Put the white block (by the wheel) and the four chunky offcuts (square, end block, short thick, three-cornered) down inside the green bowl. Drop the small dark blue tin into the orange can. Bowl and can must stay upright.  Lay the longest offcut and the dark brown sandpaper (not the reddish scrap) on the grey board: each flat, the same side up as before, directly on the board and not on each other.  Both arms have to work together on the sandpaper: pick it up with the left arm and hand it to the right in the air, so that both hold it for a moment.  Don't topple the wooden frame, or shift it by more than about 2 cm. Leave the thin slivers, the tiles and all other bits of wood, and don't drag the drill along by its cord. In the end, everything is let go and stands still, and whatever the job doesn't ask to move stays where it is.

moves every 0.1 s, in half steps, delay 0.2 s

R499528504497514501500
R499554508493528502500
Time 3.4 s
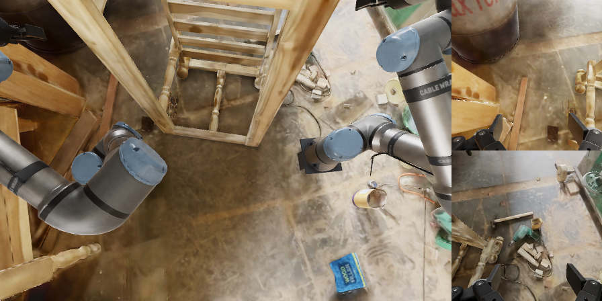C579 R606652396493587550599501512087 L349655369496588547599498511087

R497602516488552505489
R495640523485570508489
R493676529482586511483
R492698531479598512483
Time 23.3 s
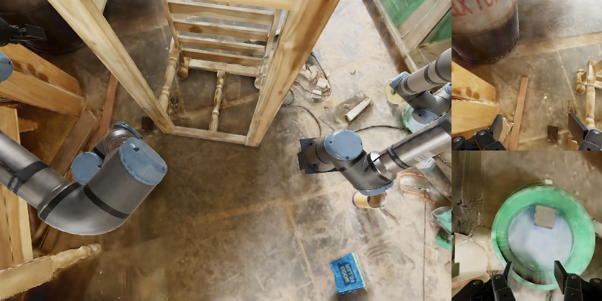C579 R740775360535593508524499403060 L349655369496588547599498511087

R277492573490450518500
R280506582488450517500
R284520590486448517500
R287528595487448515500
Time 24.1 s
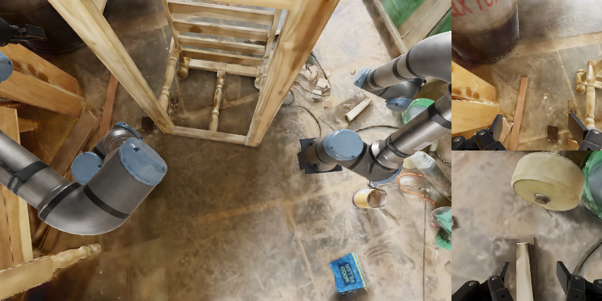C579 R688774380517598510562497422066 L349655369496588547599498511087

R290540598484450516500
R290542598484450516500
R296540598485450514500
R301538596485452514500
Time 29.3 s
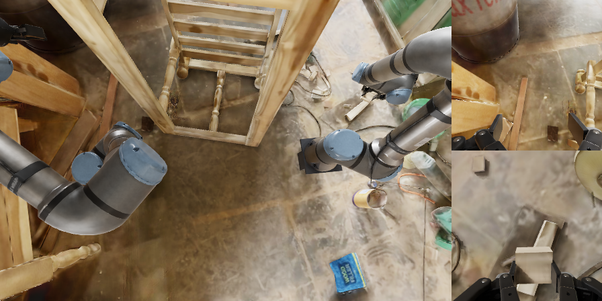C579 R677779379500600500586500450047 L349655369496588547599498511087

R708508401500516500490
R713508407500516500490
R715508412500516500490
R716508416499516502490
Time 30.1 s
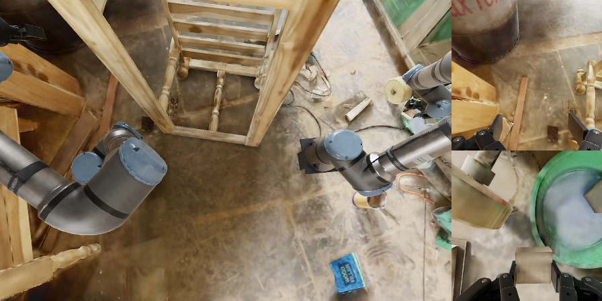C579 R730781356500600500578500437047 L349655369496588547599498511087

R647508447500512500490
R601506461500508500490
R563506474
R534506486
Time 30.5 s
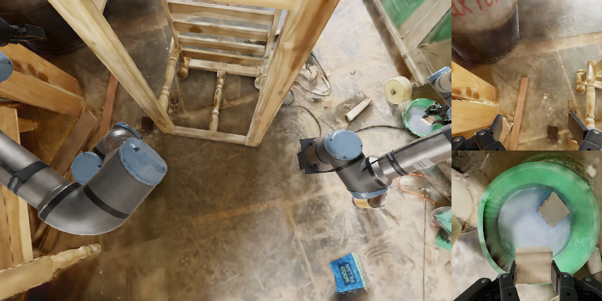C579 R752781348500600500574500433047 L349655369496588547599498511087

R515506492
R508506496
R503504497
hold
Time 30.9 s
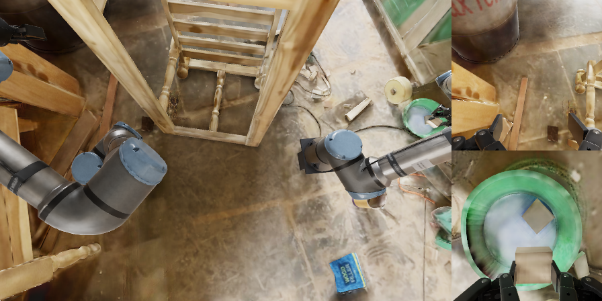C579 R758781346500600500573500431047 L349655369496588547599498511087

hold
hold
hold
hold
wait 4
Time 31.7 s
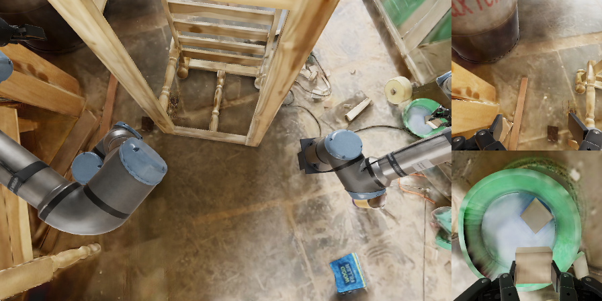C579 R758782346500600500573500431047 L349655369496588547599498511087

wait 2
R500528500
R500558500
R498588499
R496612499
R496604499
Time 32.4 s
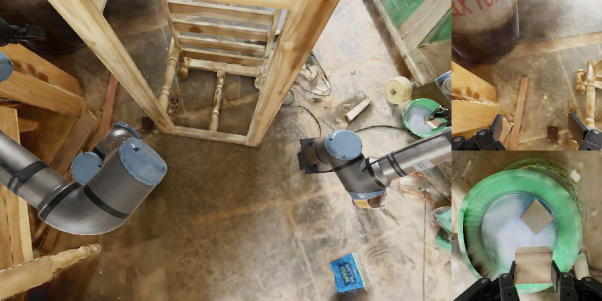C579 R758783346501600500573500431047 L349655369496588547599498511087

R496590499
R498564499
R498540499
R498524499499500502514
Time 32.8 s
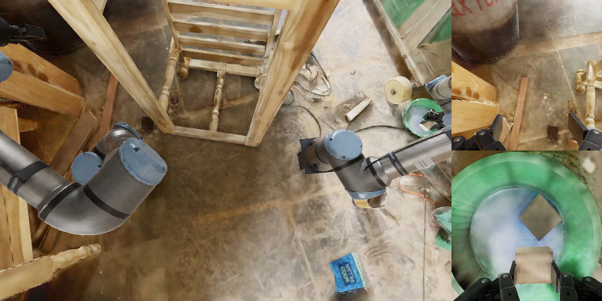C579 R758795346500600500573500431047 L349655369496588547599498511087

R500514500499500502511
R500510500499500502511
R500508500499500502511
R498506499499500502509
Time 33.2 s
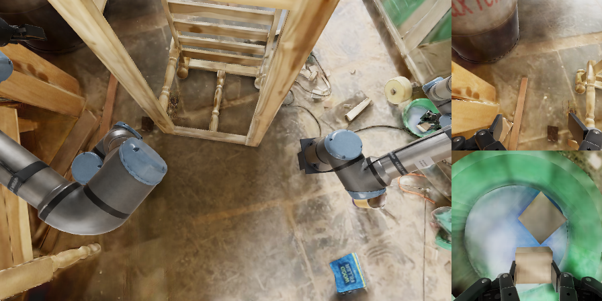C579 R758799346500600500573500431048 L349655369496588547599498511087

R498504499
hold
hold
hold
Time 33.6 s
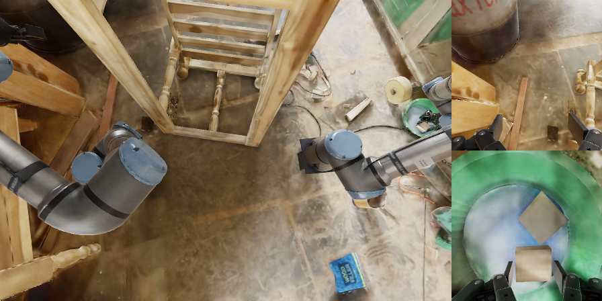C579 R758799346500600500573500431058 L349655369496588547599498511087

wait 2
R500470500
R500442500
R484400505501504498500
R469368511501506498500
R419382529501516498500
R375404544500524500500
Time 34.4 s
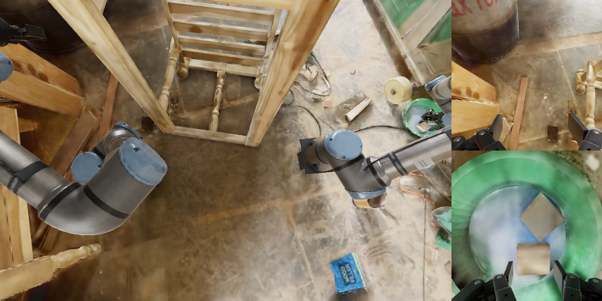C579 R757794346499600500573500431058 L349655369496588547599498511087

R335440556500532500500
R312468563500538500500
R297488569501540498500
R290498571501542498500
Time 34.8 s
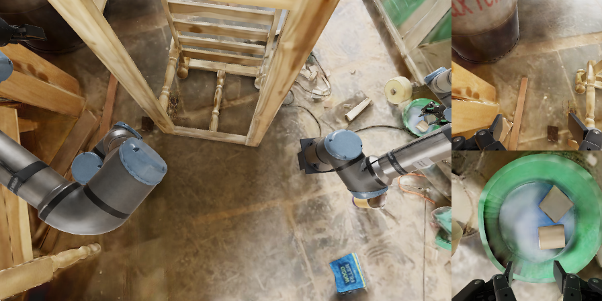C579 R744782351499600500566500425058 L349655369496588547599498511087

R286504572501542498500
R286506572500544500500
R286506570500544500500
R286506570500544500500
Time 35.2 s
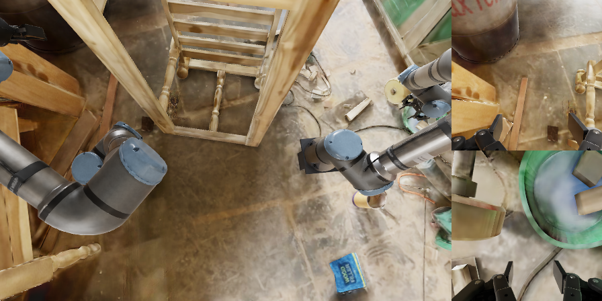C579 R719782359500600500553500415058 L349655369496588547599498511087

R284506569500544500500
R284506571501544498500
R284508571501542498500
R284508571501542498500
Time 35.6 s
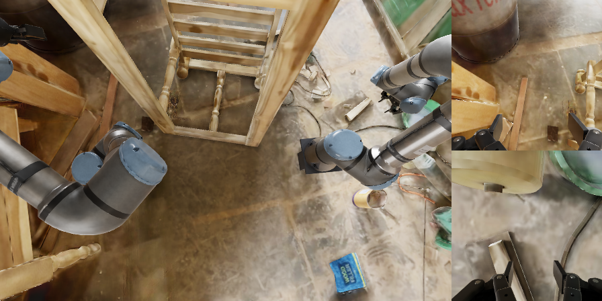C579 R694783368499600499536500407058 L349655369496588547599498511087

R284508569501542498500
R284508569500544500500
R284508569500544500500
R284508571500544500500
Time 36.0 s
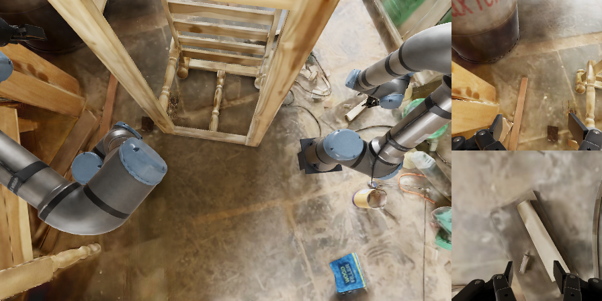C579 R668784377500600499519499402058 L349655369496588547599498511087

R291508569500542500500
R298506567502540501500
R327506555502534501500
R353506545500528500500
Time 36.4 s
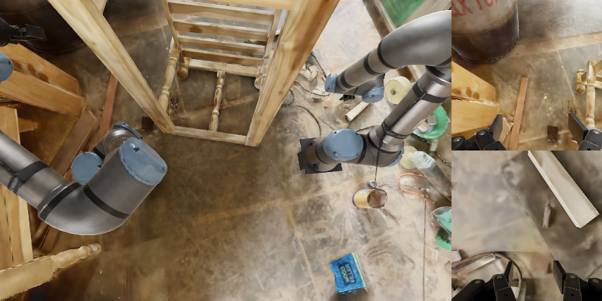C579 R642785386500600499501499400058 L349655369496588547599498511087

R398504530500520500500
R436504517500512500500
R465502512500508500500
R484500505
